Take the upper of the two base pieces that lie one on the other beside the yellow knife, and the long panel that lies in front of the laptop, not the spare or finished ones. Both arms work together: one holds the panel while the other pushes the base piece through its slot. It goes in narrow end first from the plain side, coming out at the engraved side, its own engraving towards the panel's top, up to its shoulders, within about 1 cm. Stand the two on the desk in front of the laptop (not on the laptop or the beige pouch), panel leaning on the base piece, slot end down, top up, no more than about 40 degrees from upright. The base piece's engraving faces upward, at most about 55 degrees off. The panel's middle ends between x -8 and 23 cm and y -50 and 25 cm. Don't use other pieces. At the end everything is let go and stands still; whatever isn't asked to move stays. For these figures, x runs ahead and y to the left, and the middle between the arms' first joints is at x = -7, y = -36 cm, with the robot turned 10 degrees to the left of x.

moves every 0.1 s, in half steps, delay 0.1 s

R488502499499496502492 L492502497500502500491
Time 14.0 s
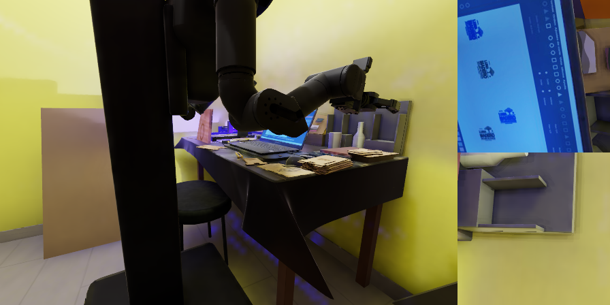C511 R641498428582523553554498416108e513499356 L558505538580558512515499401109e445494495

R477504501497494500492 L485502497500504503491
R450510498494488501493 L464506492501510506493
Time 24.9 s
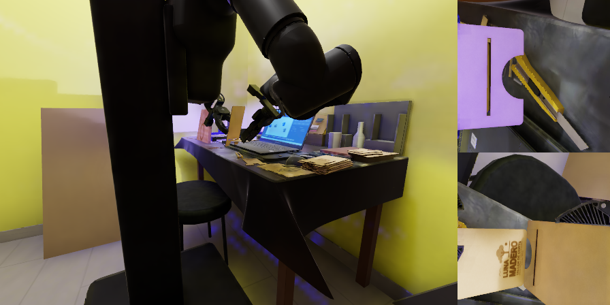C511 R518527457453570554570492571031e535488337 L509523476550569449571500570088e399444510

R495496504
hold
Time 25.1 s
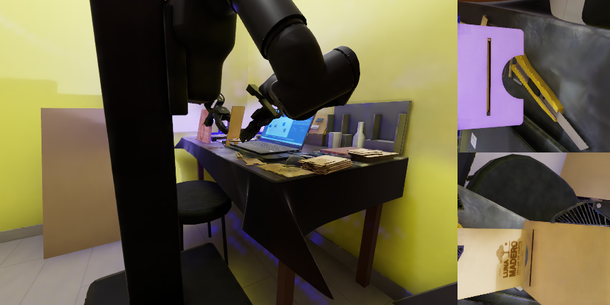C511 R517527457453570554570492571031e535488338 L509523476550569449571500570088e399444510

hold
hold
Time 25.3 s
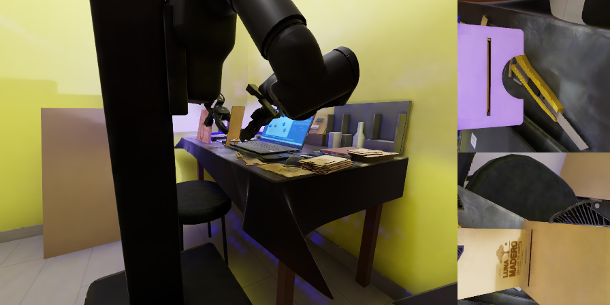C511 R517526457453570554570492571031e535488338 L509523476550569449571500570088e399444510

hold
R497498500
R495498504
R494496505
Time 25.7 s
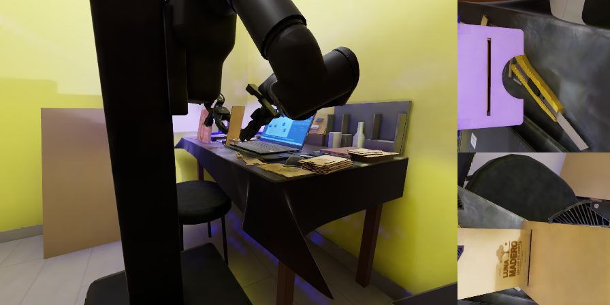C511 R517526458453570554570492571031e535489338 L509523476550569449571500570088e399444510

R495496504
R498496503
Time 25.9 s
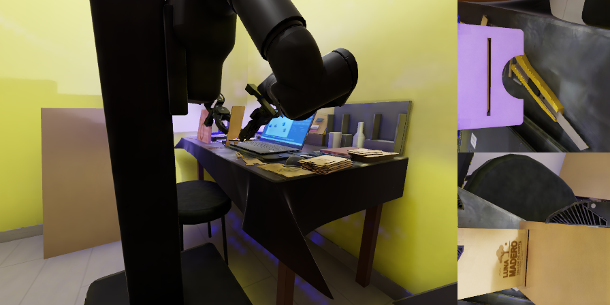C511 R516526458453570554570492571031e535489339 L509523476550569449571500570088e399444510

R499496502
R499496502
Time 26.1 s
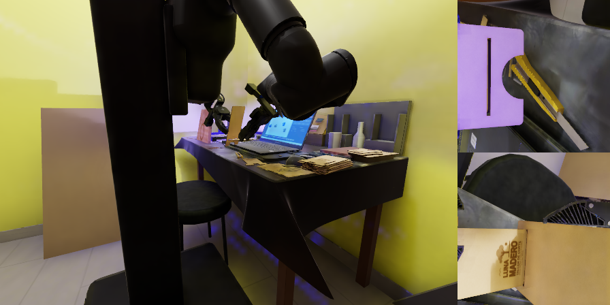C511 R516526458453570554570492571031e535489339 L509523476550569449571500570088e399444510

R497496500
R496498502
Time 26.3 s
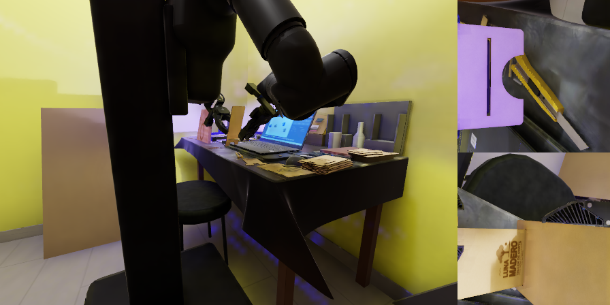C511 R516525458453570554570492571031e535489339 L509523476550569449571500570088e399444510

R496498502
R496498502
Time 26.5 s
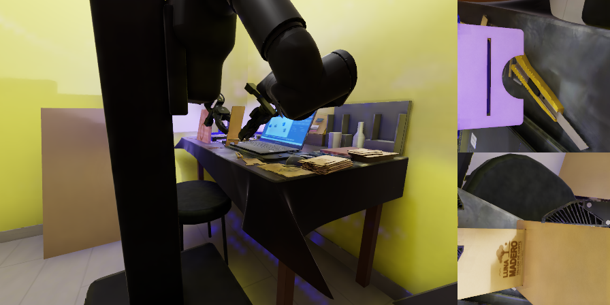C511 R516525458453570554570492571031e535489339 L509523476550569449571500570088e399444510

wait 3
R498498503 L499500502493500493490
R496500505 L498498503488500486490
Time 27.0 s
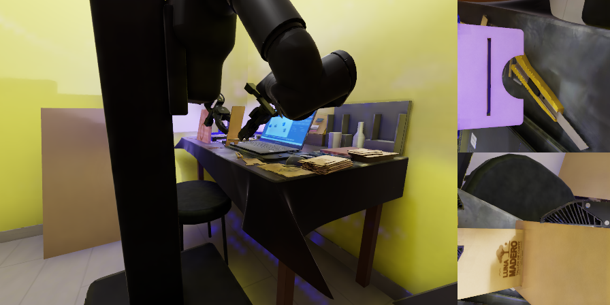C511 R516525459453570554570492571031e535489340 L509523477553566447572500570088e398444508

R494502505 L493498503482498484490
R491502506 L493498503480500483490
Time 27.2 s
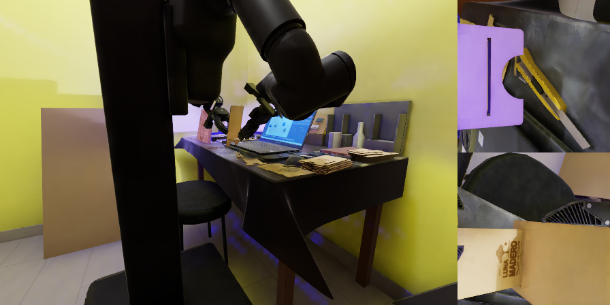C511 R516525459453570554570492571031e535489340 L509523477555561444571500570088e397445506

R487502511 L496498502483500486490e497506493
R487504515 L498500506488498489490e501504498
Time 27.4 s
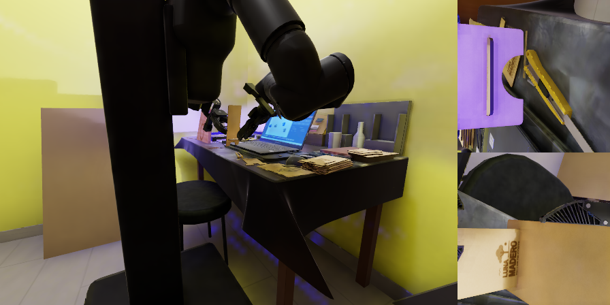C511 R514525460453570554570492571031e535490341 L508522477559554440572500570088e396446505

R479502522 L499500502493500493490
R474504526 L499500502494500495490
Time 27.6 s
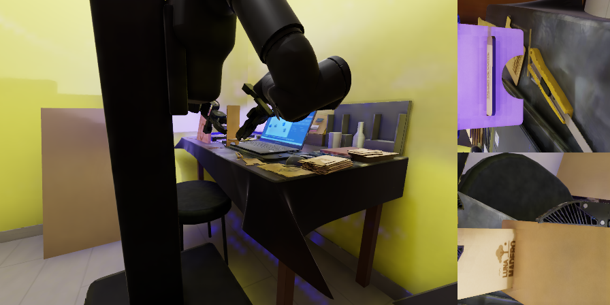C511 R512526463453570554570492571031e534491344 L508522477560551438571500570088e396446505

R469504532 L500498500495500496490
R467504535 L500498500496500495490
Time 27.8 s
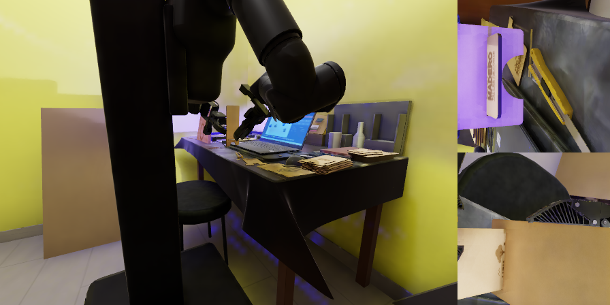C511 R510526465453570554570492571031e533492347 L508522478561550438571500570088e397447505

R466504534
R468504531
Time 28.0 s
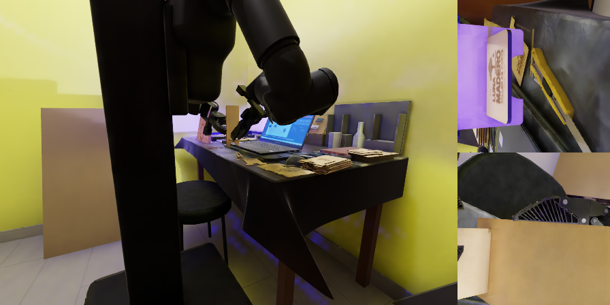C511 R505526469453570554570492571031e532493351 L508522478561548437572500570088e397447505

R474504526
R480502520
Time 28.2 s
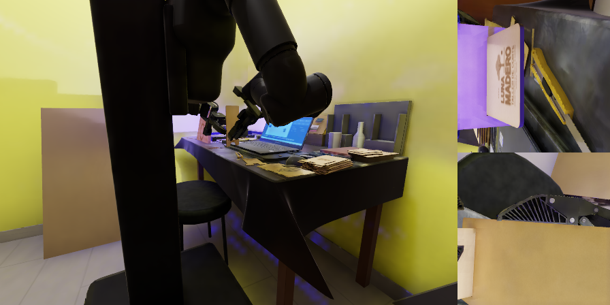C511 R503527471453570554570492571031e532494353 L508522478561548437572500570088e396447505

R487502515
R490502510
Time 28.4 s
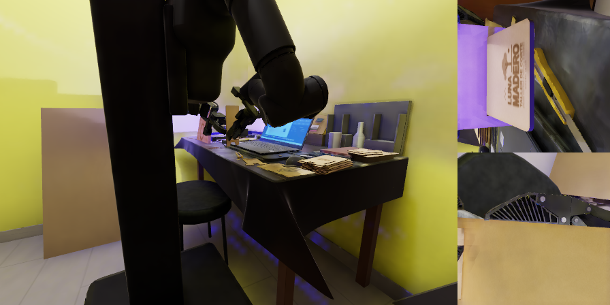C511 R502527473453570554570492571031e531494355 L508522477561548437572500570088e396447505

R495502506
R496500505
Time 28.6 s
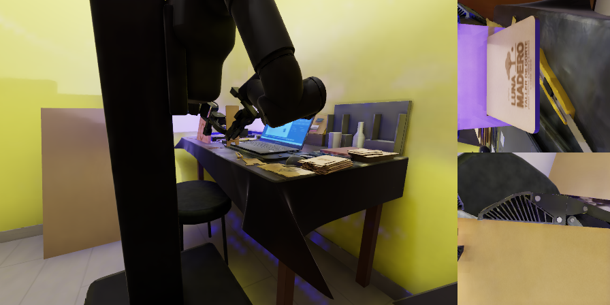C511 R501527473453570554570492571031e531494356 L508522478561548437571500570088e396447505

hold
hold
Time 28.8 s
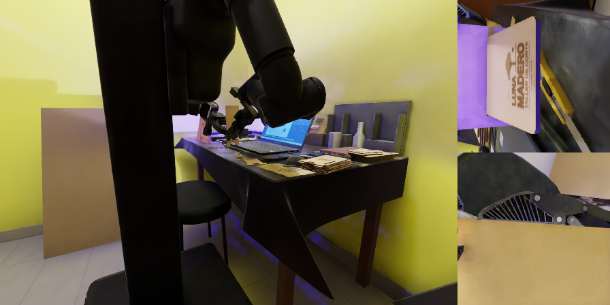C511 R501527473453570554570492571031e531495356 L508522478562548437571500570088e396447505

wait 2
R499500502501500498514
R499500502501500498511
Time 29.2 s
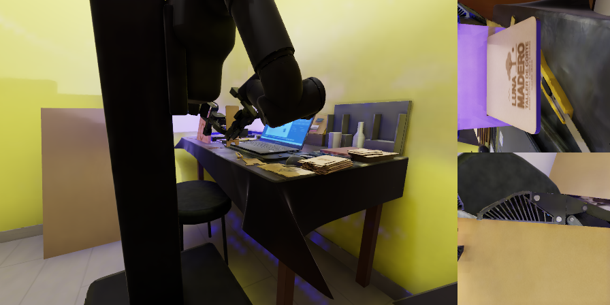C511 R501527474453570554570492571032e531495356 L508522478561548438571500570088e396447505

R499498502500500500509
hold
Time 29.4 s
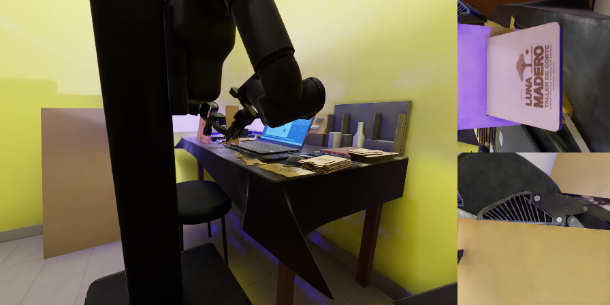C511 R501527474453570554570492571040e531495356 L508522478561548438571500570088e396447505

hold
hold
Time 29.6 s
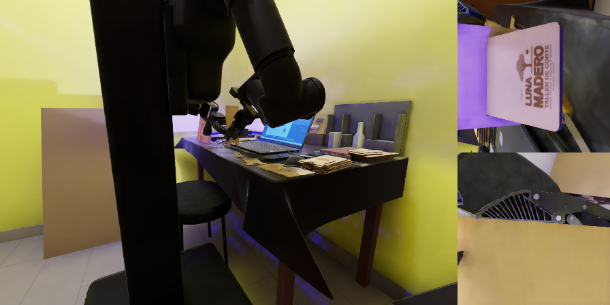C511 R501527474454570554570492571040e531495356 L508522478561548438571500570088e396447504

hold
R507496490 L496500505498496499490
R516492482 L493498513497492498490
R534482463 L482502532496484495490
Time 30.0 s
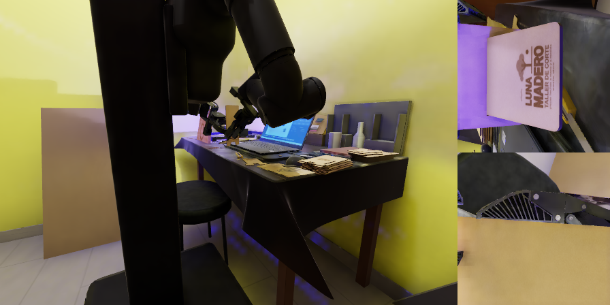C511 R502525473453570554569492571040e532494354 L508521478563546438570500571088e395447503

R553476450 L474504550496476492490
R565464441498502499540 L465508566493468490490
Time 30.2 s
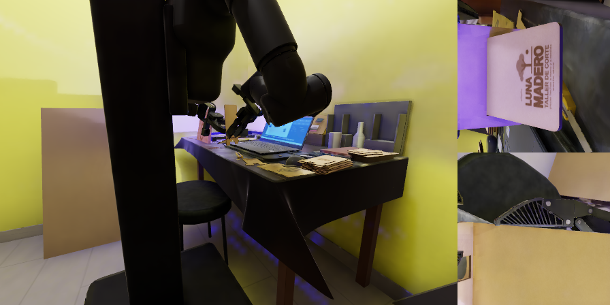C511 R507522467452569554569492572045e534492349 L505521483572541444562498578088e392448497

R567458437498502499540 L460510572491464489490
R562460444500502497540 L458518576491462489490
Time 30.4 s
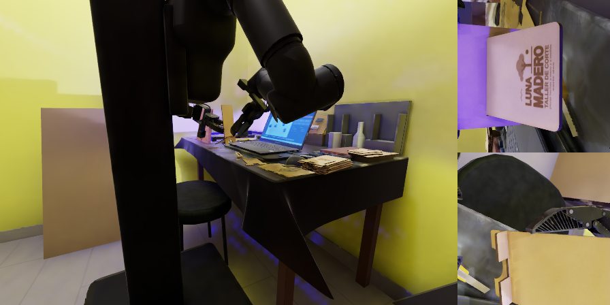C511 R512518462452569554569492572068e536490345 L502521489578537450555498584088e390449492

R555464451500502497540 L460522572491462489490
R540476465500502500529 L466528564493464490490
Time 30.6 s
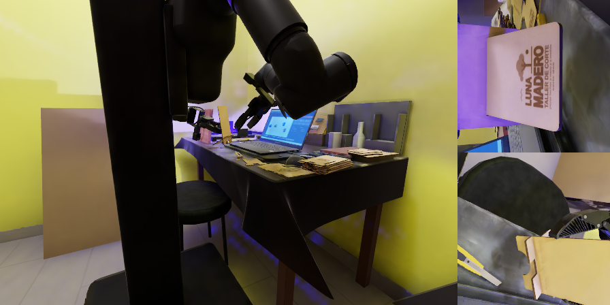C511 R517513457452569554569492572095e538487340 L498523497587530462540499592088e389452485

R530486475500502500518 L471534558493468490490
R516496484498502499507 L479530539496476492490e508530479
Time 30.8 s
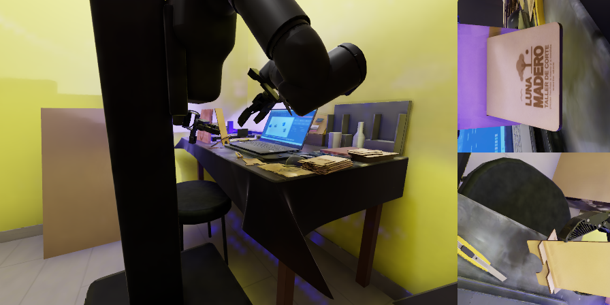C511 R519512455452569554569492572108e539487339 L496525501591526469533500595088e389454482

R510502493 L490526525498484496490
R506504495 L497528510495494487490
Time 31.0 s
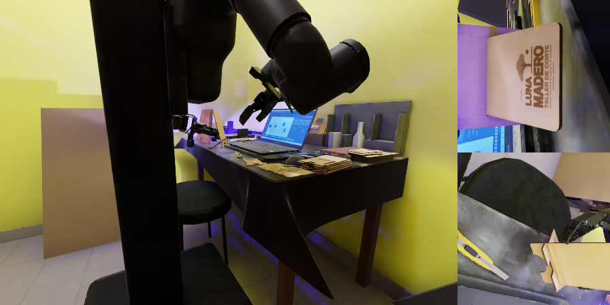C511 R520511455453569555569491571108e539486338 L495527503594522473527500596088e391459480

R506506495 L501534506492498477490
R505506496 L504534505493498475490
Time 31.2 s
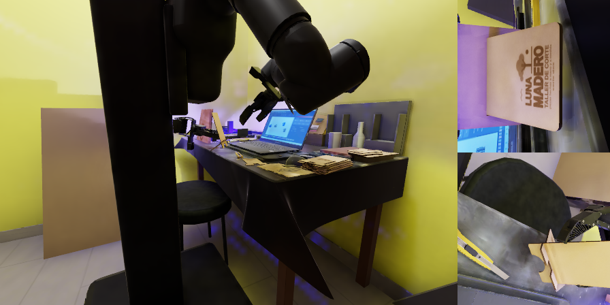C511 R520511455453569554569491571108e539486338 L494529503595515473528501596088e394464479

R505504496 L505528506495496477490
R505504496 L504524508495496479490
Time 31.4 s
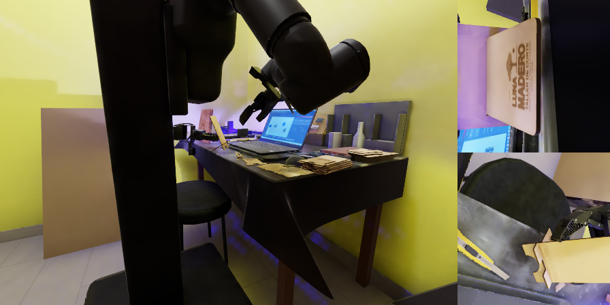C511 R520511455453569554569491571108e539486338 L495531503596506473527500596088e399471478

R505506496 L503520507494498481490
R505504496 L501516506495498487490
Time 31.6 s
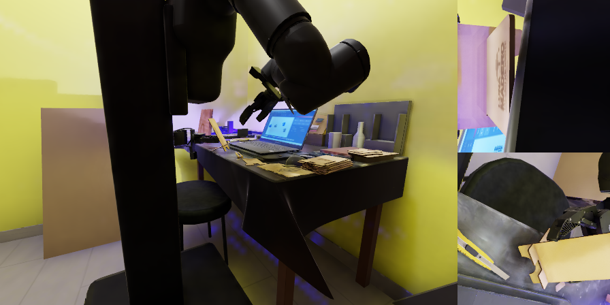C511 R520511455453569554569491571108e539486338 L495533504596498473527500596088e403477477

R505504496 L501514506497498490490
R505504496 L499508504
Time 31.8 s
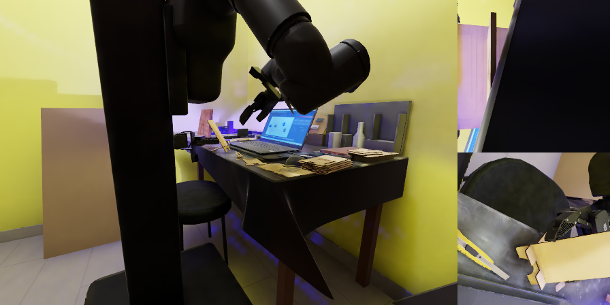C511 R520511455453569554569491571108e539486338 L495534504596493473527500596088e407481476

R505506496 L501506506
R505506496 L498504503
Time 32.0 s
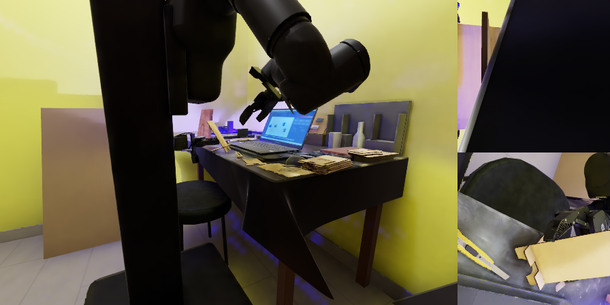C511 R520511455453569554569491571108e539486338 L495534504596493474527500596088e408481476

R504504495 L498504503e502500511
R502504497 L498504503e502500511
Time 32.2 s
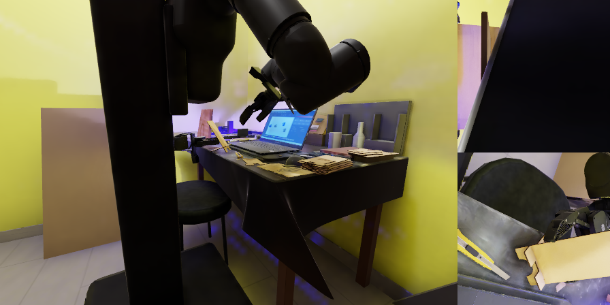C511 R520512454453569554569491571108e539486338 L495534504596493474526500597088e408481476

R504504498 L496506502
R504504498 L496504502
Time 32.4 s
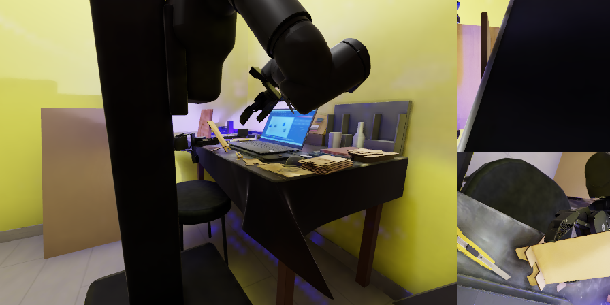C511 R520512454453569554570491571108e539486338 L495534504596493474526500596088e408481477

R504504498 L498504503
R504504498 L498504503
R504504498 L498504503
R504502498 L498504503
R504502498 L498504503
R501502498
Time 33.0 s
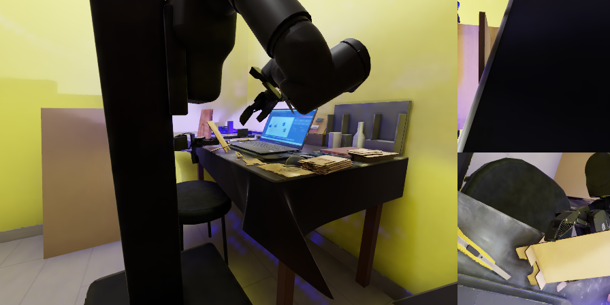C511 R520512454453570554570491571108e539486338 L495535504596493474526500596088e408481477

hold
R502502497
L500500500500500500521
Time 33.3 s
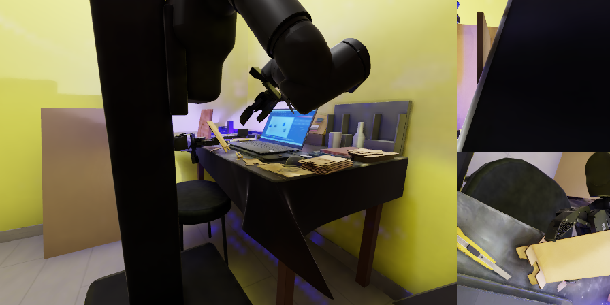C511 R520512454453570554570492571108e539486338 L495535504596493474526500597088e408481477

L500500500498500499521
L500500500500500500519
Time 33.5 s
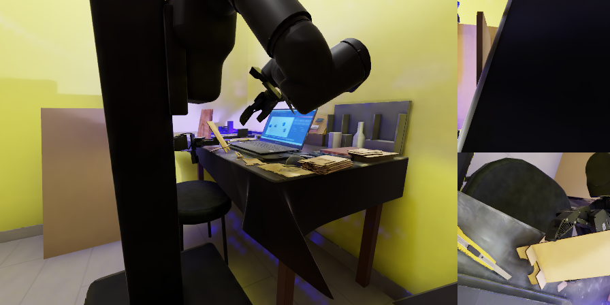C511 R520512454453570554570492571108e539486338 L495535504596493474526500597098e408481477

L500500500500500500510
hold
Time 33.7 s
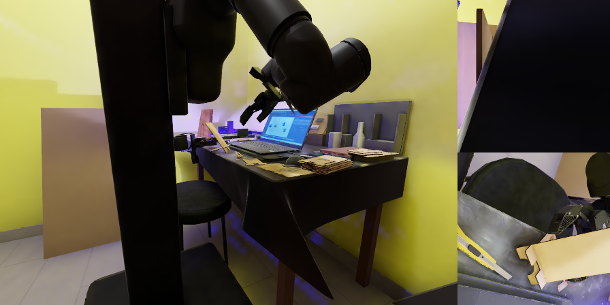C511 R520512454453570554570492571108e539486338 L495535504596493474526500597108e408481477

hold
hold
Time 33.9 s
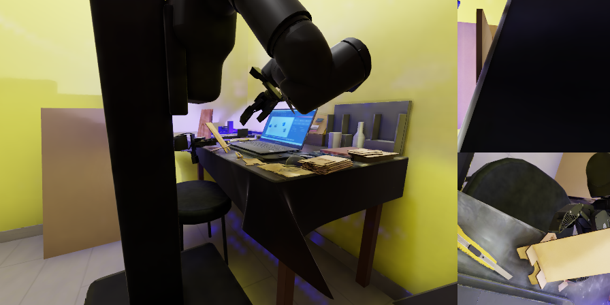C511 R520512454453570554570492571108e539486338 L495535504596493474526500597108e408481477

hold
L489500502
L479498505
L460492511502498504500
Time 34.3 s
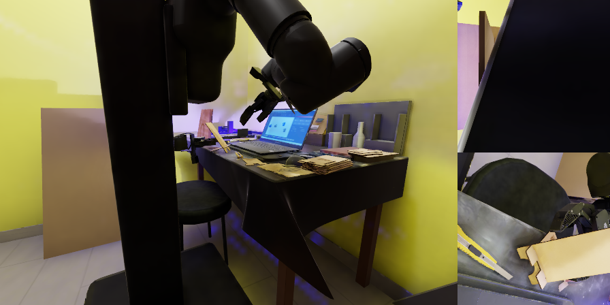C511 R520512454453570554570492571108e539486338 L493534504596492474526501597108e407480477

L444484516503494507500
L429470520504488515500e433424511
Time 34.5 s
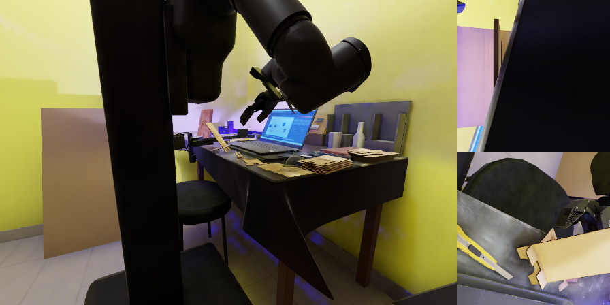C511 R520512454453570554570492571108e539486338 L488533506597495476524500597108e403477477

L423462518505482521500e420398509
L424460510502486524500
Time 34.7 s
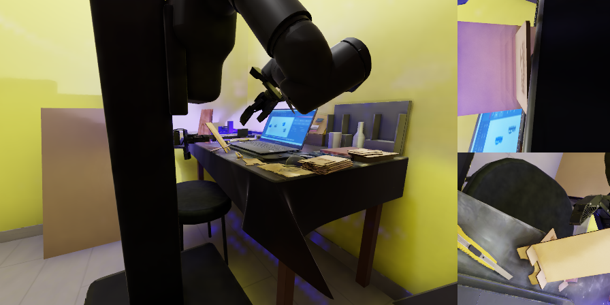C511 R520512454453570554570492571108e539486338 L479528510599504484516500599108e395465478

L431462507501486523500
L453468508501490516500
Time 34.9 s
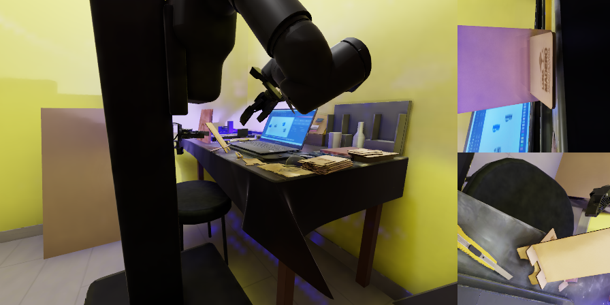C511 R520512454453570554570492571108e539486338 L475525511599509489511500599108e391459478

L469478502500494510500
L488490499
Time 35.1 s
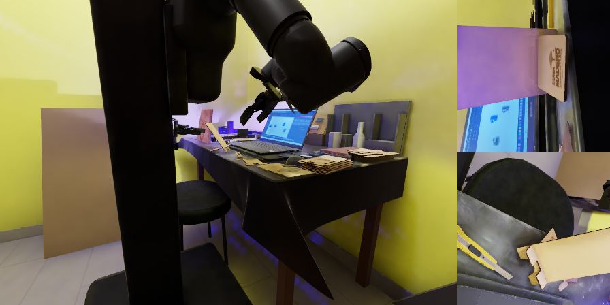C511 R520512454453570554570492571108e539486338 L471523511599513491509500600108e388453477

L496498499
hold
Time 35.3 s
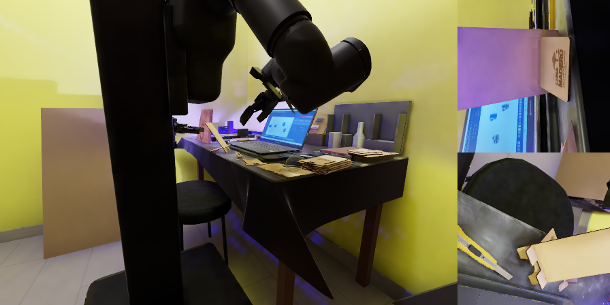C511 R520512454453570554570492571108e539486338 L471522511599513491509501600108e387452477

hold
hold
